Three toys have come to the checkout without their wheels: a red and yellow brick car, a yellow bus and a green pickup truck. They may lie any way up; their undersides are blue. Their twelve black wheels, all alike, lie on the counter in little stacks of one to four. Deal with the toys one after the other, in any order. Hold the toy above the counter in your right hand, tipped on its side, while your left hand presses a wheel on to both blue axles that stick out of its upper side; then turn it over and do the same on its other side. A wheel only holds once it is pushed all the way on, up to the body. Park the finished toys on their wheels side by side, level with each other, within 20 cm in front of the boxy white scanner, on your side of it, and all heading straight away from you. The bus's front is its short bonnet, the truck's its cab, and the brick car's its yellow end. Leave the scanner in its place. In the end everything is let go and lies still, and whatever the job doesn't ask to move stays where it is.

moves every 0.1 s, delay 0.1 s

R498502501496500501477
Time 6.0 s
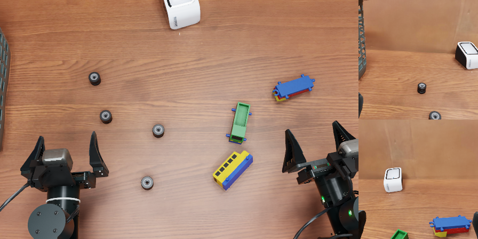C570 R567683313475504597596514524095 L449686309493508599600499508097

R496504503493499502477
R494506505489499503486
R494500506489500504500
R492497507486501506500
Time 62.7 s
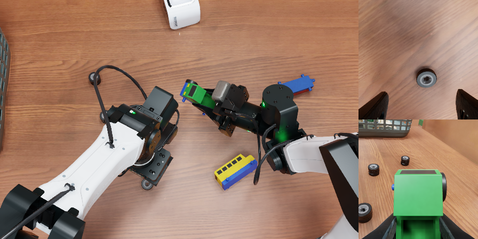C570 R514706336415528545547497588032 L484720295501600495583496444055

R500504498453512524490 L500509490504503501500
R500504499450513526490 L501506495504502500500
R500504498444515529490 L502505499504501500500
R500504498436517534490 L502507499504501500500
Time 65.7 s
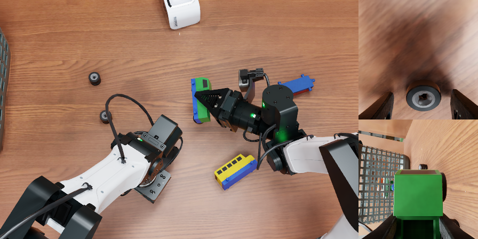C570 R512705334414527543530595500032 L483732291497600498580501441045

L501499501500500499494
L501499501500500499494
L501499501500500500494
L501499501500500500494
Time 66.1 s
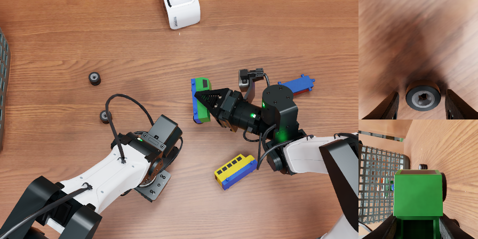C570 R512705334414527543530595500032 L483732291498600498580501440037

L501499501500499500494
L501499501500499500494
L501499501500500500494
L501499501500500500494
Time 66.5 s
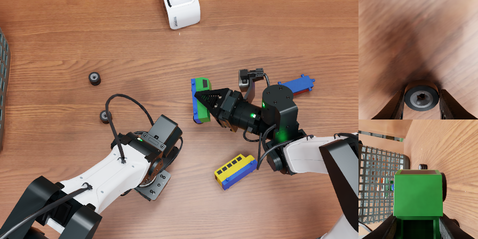C570 R512705334414527543530595500032 L483732291498600498580500440028

L501499501500500500494
L501499501500499500495
L501500501500500500495
L505492508504500497507
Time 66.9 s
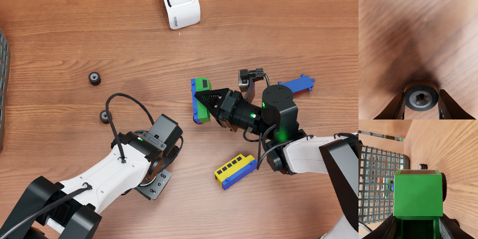C570 R512705334414527542530595500032 L483732292498600498580501440027

L510484515507500495500
L509469513503501495500
L506456508499502496500
L514448518500504492500
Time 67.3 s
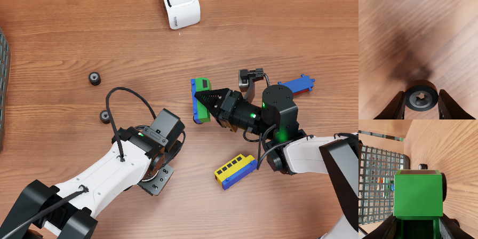C570 R512705334414527542530595500032 L485724294499600497580499440027

L522445532503505487500
L527444541505506483500
L528446540505507483500
L530453538503509484500
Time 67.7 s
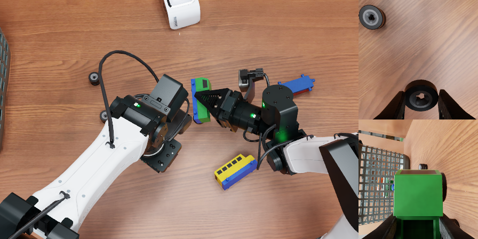C570 R512705334414527542530595500032 L493705306513599502577491436027

L532458539503509484500
L529474535503508487500
L522489526502507490500
L516500518500505493500
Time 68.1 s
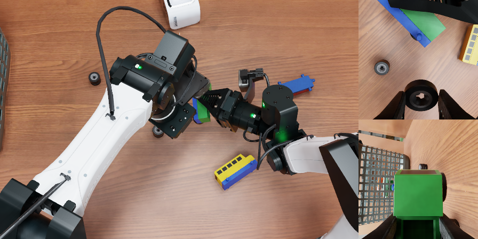C570 R512705334414527542530595500032 L503694318527596505570484430027

L512503516500504494500
L510501515502503495500
L507500512502502496500
L505502509501501497500
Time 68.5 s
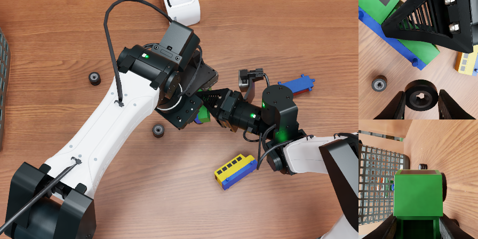C570 R512705334414527542530595500032 L507695322531595504567481428027

L504505507
L504508506
L504510505
L504512504
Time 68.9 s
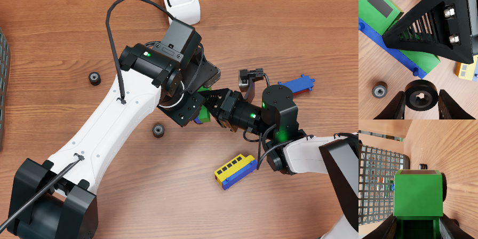C570 R512705334414527542530595500032 L508696324533594506567481428027

L502511501
L500510499
L499509499
L499508499
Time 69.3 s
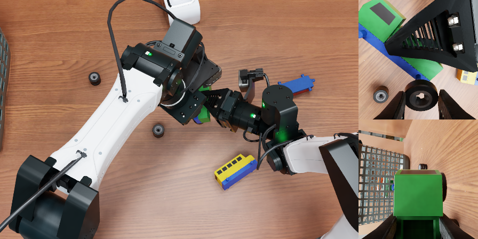C570 R512705334414527542530595500032 L509697325533594506567482428027

L499509499
L499508497
L499507497
L500503498
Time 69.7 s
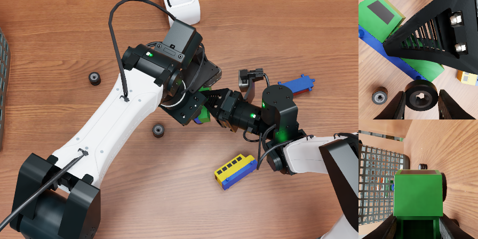C570 R512705334414527542530595500032 L509698324533594505567481428027

hold
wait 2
L502502501501500501500
L504504502501499502500
L503506502501498503500
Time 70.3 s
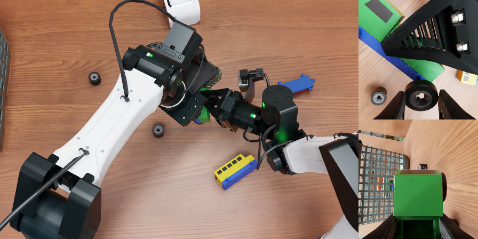C570 R512705334414527542530595500032 L509699325533594505566481428027

L502505501500498503500
L500502501500498503500
L499501502501498502500
L499499502
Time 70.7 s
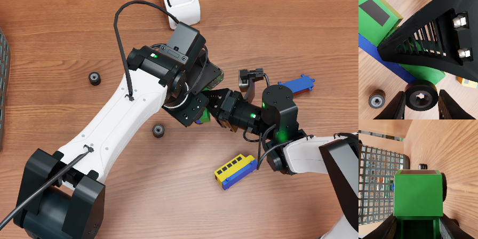C570 R512705334414527542530595500032 L510700324532594504567480428027

L498499502
L498499501
hold
hold
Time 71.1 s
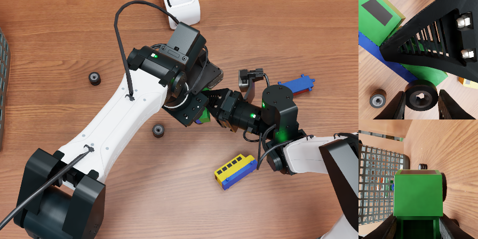C570 R512705334414527542530595500032 L510701325531595505568481429027

hold
hold
L500498500
L501498500
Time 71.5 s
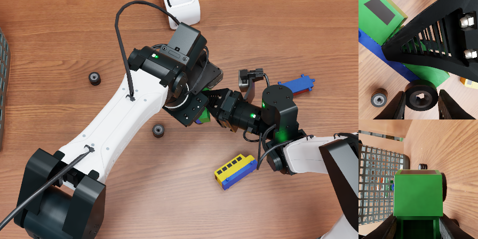C570 R512705334414527542530595500032 L510700325531595506568483429027

L500498500
L500498500
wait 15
L500501500
L501502499
L501505499499500501500
L500506499498500501500
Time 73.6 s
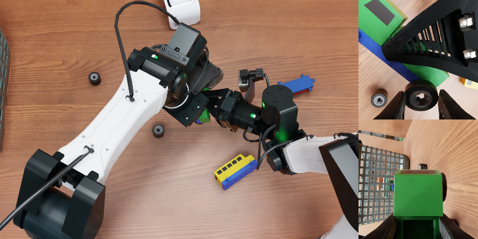C570 R512705334414527542530595500032 L510701325531595506568483429027

L501509500497500501500
L502511500497501501500
L502512500496501501500
L503515500496501501500
L503517500495501501500
L504520500494501501500
L504518499494501501500
L503515499495501501500
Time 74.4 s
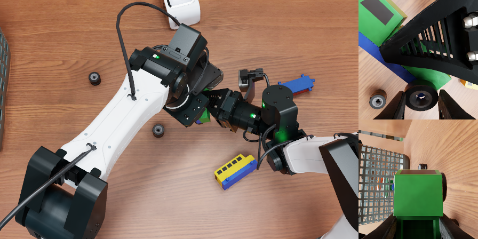C570 R512705334414527542530595500032 L510702325531595505568482429027

L503513500496501501500
L502513500496500501500
L502513500496501501500
L502513500496500501500
L502510500497500501500
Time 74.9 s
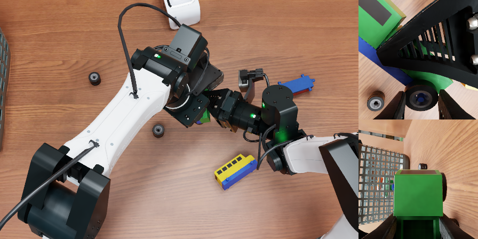C570 R513706334414528542530595500032 L510704325531595503568480429027

R499496501 L501506501
R499494502 L500503501
R499493502 L500503501
R498493501 L500502501
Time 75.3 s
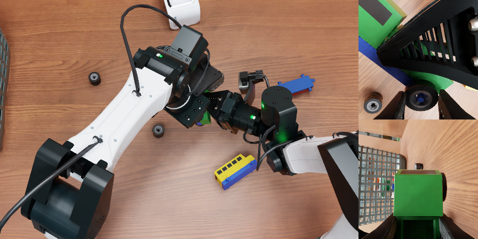C570 R513707334414529543532595499032 L511705324531595501568479430027

R498493501 L500502501
R498493501 L501504501
R498493501 L501506500
R498493500 L501506500
R498494500 L501506500
R498494500 L501506500
R498494500 L501506500
R498494500 L501506500
R498494500 L501505500
R498494500 L501506500
R498494500 L501506500
R498495500 L500504500
R498495500 L499502500
R498495500 L499502500500500501529
R498496499 L499503499499500501529
L500503498499501501515
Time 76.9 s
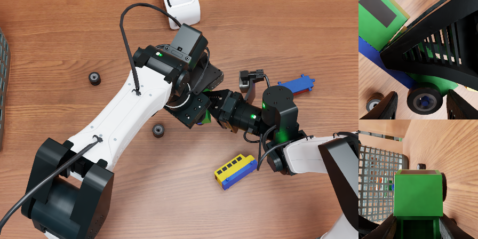C570 R513706333413527542530595499032 L510705326530595502569480430055

L502503496
R500499502 L502503496
R500499502 L502503496
R500499502 L500497496
R500499502 L498490496
R500500502 L494481496
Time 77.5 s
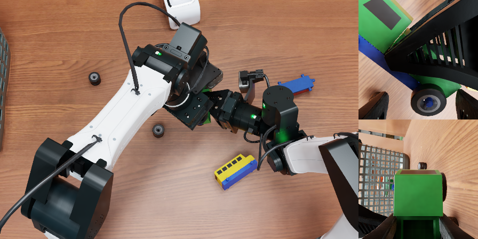C570 R512705333413526541529596500032 L510704325530595502569480430055

R501504502 L490475496
R504513500497502497490 L480474502502499501500
R506520498495502497490 L471474509504497501500
R506519498496502497490 L460479511505494503500
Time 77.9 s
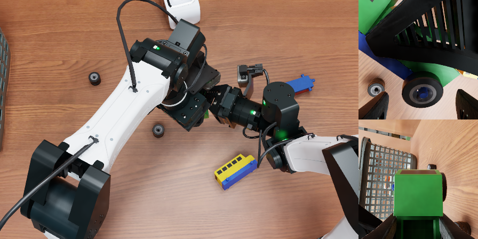C570 R511701334412523541527596504032 L506701323526596496569478431055

R505519498496502497490 L456479513506494505500
R505518498496502497490 L455479512507494506500
R505515498497502497490 L453484511507495507495
R504509499 L453488512507495507495
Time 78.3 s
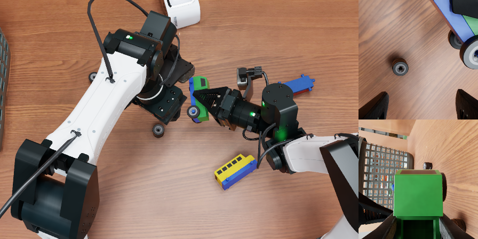C570 R512704334412526541528596501032 L492701326521598497576482438053

R502504500 L452493509505495508494
R501503500 L453501505504495509494
L454509502502495509495
L456513501501495509500
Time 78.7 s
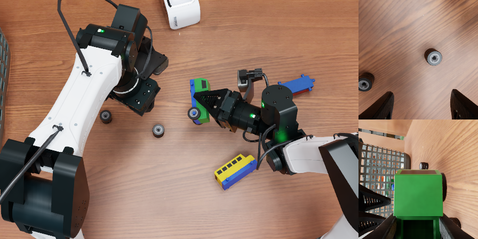C570 R512705334413527541530595500032 L478703329514599498582488443045

L458516504502495509500
L459522504501496509500
L462525502499496509500
L471519499498497507500
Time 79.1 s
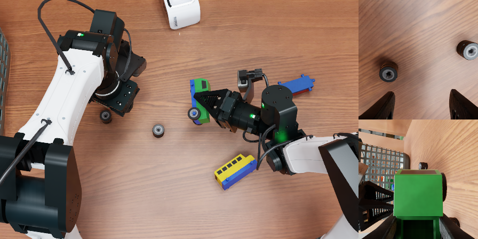C570 R512705334413527541530595500032 L467710331507600500586494449045

L477518498498498506500
L481516499500499506500
L482517499499498505500
L483515497498498505500
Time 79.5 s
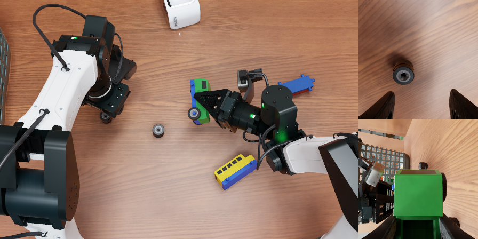C570 R512705334413527541530595500032 L462716331504600498587496450045

L484512498499498504500
L487508497500499504500
L489506497500499503500
L491507496500499503500
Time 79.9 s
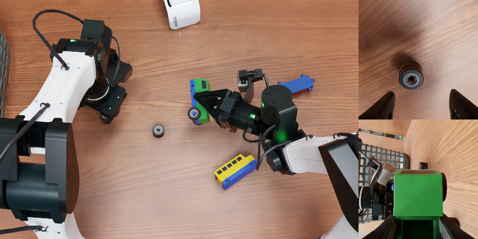C570 R512705333413527541530595500032 L460719331502600497588497452045

L492508497500499503500
L492509496499499503500
L492508496499499503500
L492505496
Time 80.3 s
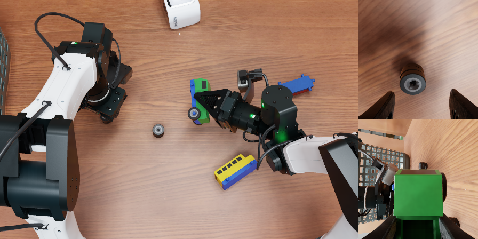C570 R512705333413527541530595500032 L460722332502600497588497452045

L493502496
L493500497
L493500497
L493500497
L493500497
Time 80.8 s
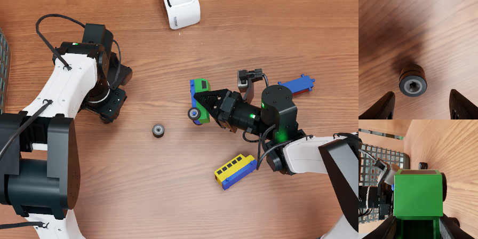C570 R512705333413527541530595500032 L459722331501600497588497452045

L494499498
L496498499
L498497500
L499496501
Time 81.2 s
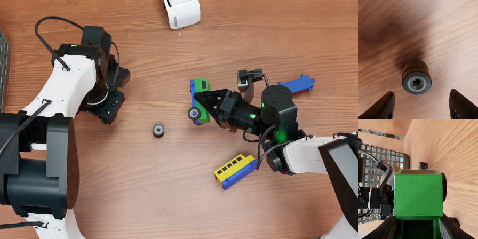C570 R512705333413527541530595500032 L458723330499600496588499453045

L500496501
L500496502
L500496501
L500496501
L500496501
L501497501
hold
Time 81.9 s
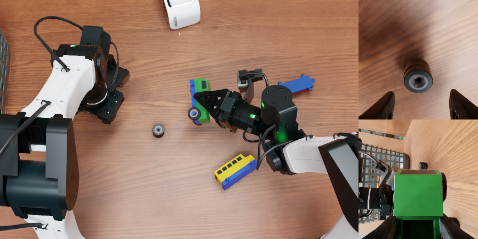C570 R512705333413527541530595500032 L458723330499600496588499453045

hold
hold
L500504501
L499507501
L499510500
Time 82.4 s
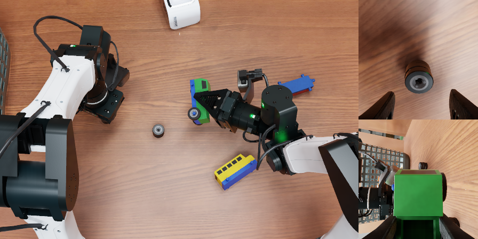C570 R512705333413527541530595500032 L458723331499600498588500453045

L499509498
L499510498
L499513498
L499515498
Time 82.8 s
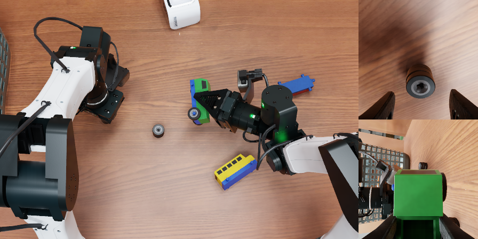C570 R512705333413527541530595500032 L458724332499600499588500453045

L499516497497500500500
L499514496496500500500
L499513496496500500500
L499513496496500501500
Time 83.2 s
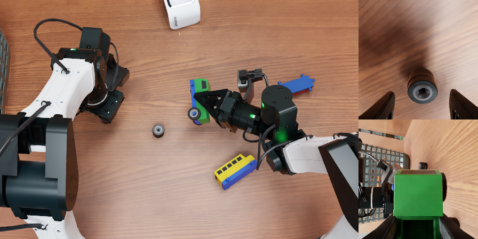C570 R512705333413527541530595500032 L458725332500600501588501453045

L499513496496500501500
L499513495496500501500
L499513495495500500500
L500511496496500500500
L500507497
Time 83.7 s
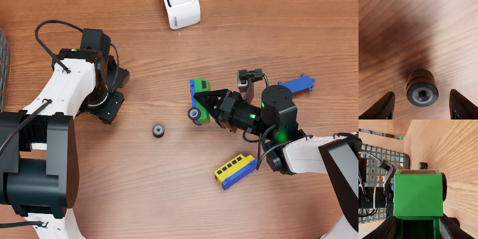C570 R512705333413527541530595500032 L457727332499600499588500453045

L500502499
hold
hold
L500500499500500500495
L500500500500500500495
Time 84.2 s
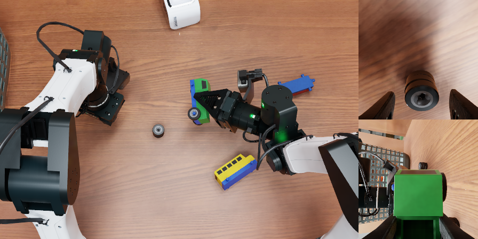C570 R512705333413527541530595500032 L457728331499600497588499453043

L500500500500500500494
L500500500500500500494
L500500500500500500494
L500500500500500500494
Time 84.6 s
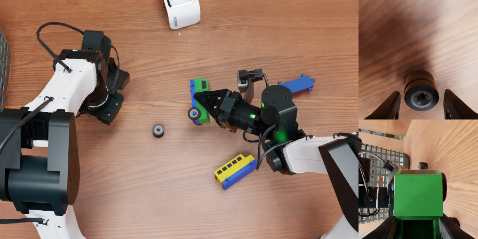C570 R512705333413527541530595500032 L457728331499600497588499453034

L500500500500500500494
L500500500500500500494
L500500500500500500494
L500500500500500500494
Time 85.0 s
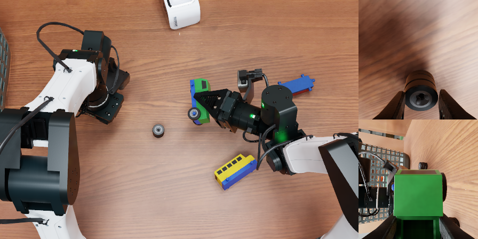C570 R512705333413527541530595500032 L457728331499600497588499453027

L500500500500500500495
L500500500500500500495
L500493506503500500507
L501486513506500500500
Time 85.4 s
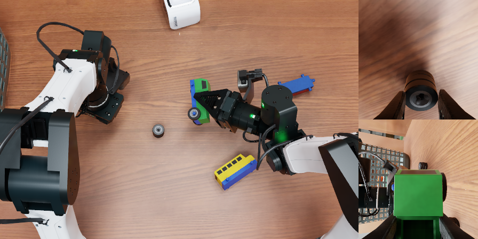C570 R512705333413527541530595500032 L457728331499600497588499453027

L509473508504499498500
L518460503502497497500
L535449508505494493500
L551442518510491490500
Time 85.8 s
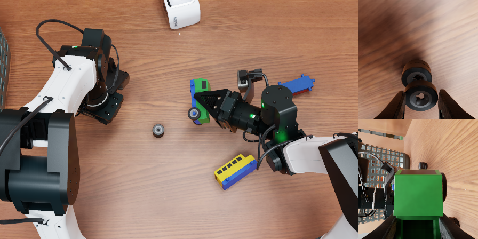C570 R512705333413527541530595500032 L458724329499600493589498454027

L562439522512489486500
L565439520511487484500
L565441517508486483500
L566441515506486483500
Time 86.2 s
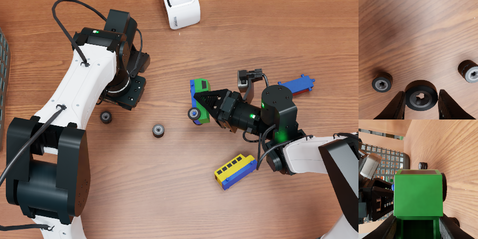C570 R512705333413527541530595500032 L477710335510600500592491461027

L561448513505487483500
L556459511503488484500
L549470507500489486500
L537479504498492489500
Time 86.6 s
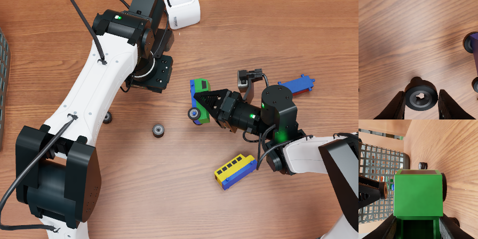C570 R512705333413527541530595500032 L492698339521598507593482469027

L533488502497494491500
L531492503498495492500
L531494503499496493500
L529493503500497493500
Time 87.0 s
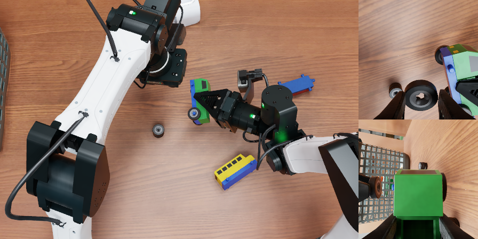C570 R512706333413527541530595500032 L500697339526596505594476475027

L526491505501497493500
L521490505501498494500
L518492504501499495500
L516495503502499495500
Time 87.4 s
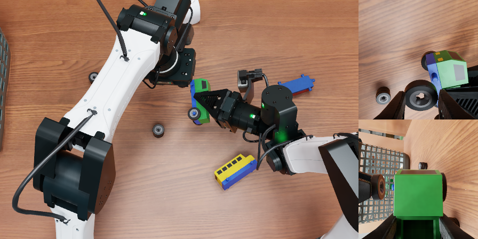C570 R512706333413527541530595500032 L504698340529596505594473477027

L516497503502499495500
L515500500500500496500
L513503497499500497500
L512503496
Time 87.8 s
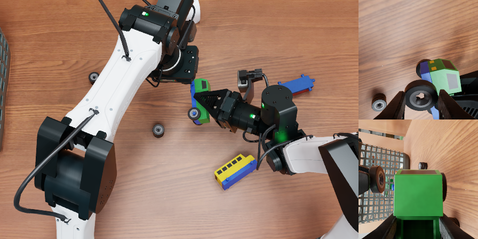C570 R512706333413527541530595500032 L506698342531595508593472477027

L510502496
L509500495
L509500496
L509500496
L509499496
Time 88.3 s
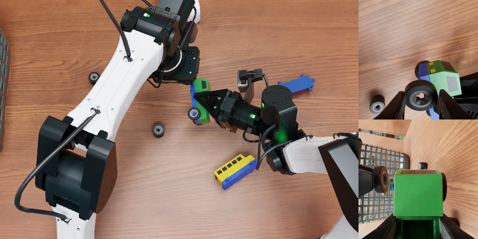C570 R512706333413527541530595500032 L507699342531595508593471478027

L508499497
L505500498
L502500499
hold
